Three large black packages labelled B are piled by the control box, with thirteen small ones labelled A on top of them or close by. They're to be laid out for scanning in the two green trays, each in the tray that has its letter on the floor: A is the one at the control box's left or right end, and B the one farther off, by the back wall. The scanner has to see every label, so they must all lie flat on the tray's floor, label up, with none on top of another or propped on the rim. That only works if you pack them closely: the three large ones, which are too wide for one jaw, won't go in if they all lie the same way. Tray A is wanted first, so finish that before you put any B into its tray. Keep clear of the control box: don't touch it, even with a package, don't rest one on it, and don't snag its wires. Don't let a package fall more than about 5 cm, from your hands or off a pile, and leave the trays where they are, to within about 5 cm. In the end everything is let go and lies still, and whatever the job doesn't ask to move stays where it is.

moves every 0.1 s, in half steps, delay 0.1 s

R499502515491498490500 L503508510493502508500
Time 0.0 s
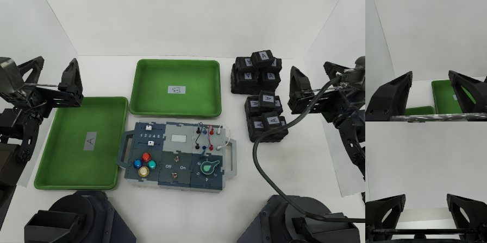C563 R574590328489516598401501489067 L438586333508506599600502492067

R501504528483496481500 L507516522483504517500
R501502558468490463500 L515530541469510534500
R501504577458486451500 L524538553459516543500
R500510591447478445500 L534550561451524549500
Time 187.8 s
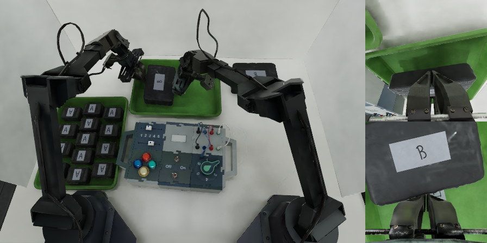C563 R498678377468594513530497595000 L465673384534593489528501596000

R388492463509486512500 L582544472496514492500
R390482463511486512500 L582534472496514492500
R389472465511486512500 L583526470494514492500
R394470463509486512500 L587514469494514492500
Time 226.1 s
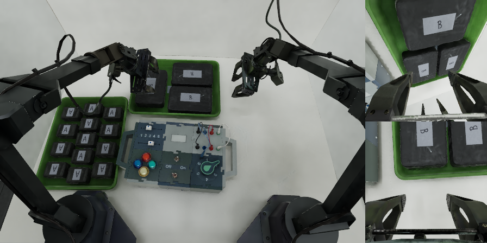C563 R553659362465593503513502599065 L480653368539590519513474596066

R525464500 L491486507
R510476501 L493486508
R502482505 L493486508
R501484504 L493486508
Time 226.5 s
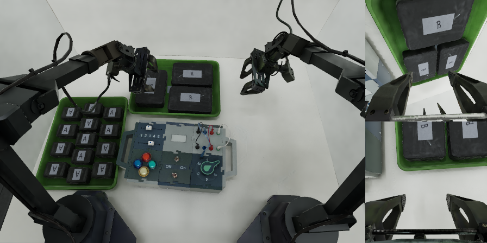C563 R557655361464593503514502599065 L480652368539590519513474596066

R501484504 L493490508
R501484504 L496494505
R501488504
R501492504
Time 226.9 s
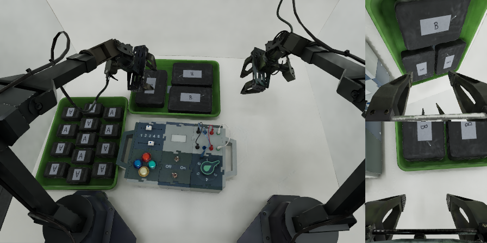C563 R557654362464593504513501599065 L479651369539590521512473595066

R501496503
R501496503
hold
hold
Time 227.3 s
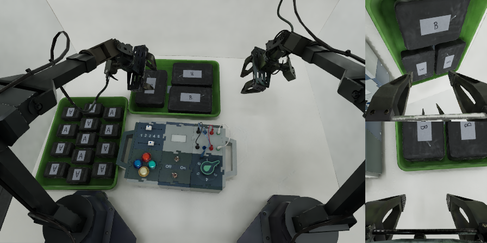C563 R557653362465593504513501599065 L479651369539590521512473595066

hold
hold
hold
hold
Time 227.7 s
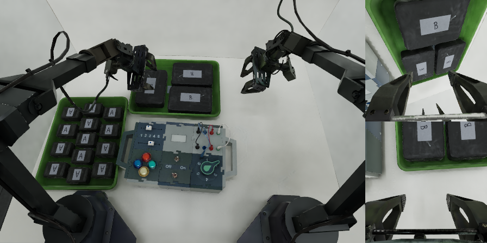C563 R557653362465593504513501599065 L479651369539590521512473595066

hold
hold
hold
hold
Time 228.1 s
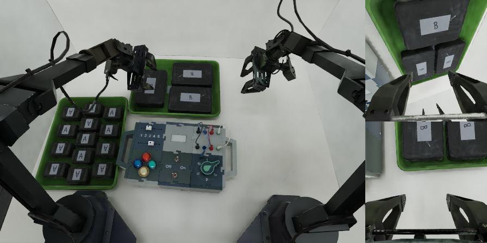C563 R557653362465593504513501599065 L479651369539590521512473595066

hold
hold
hold
hold
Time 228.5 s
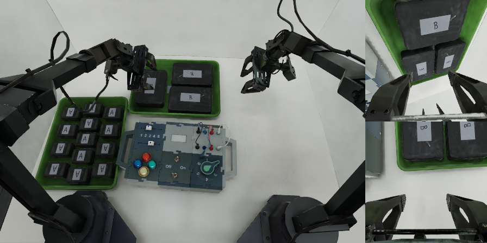C563 R557653362465593504513501599065 L479651369539590521512473595066

done
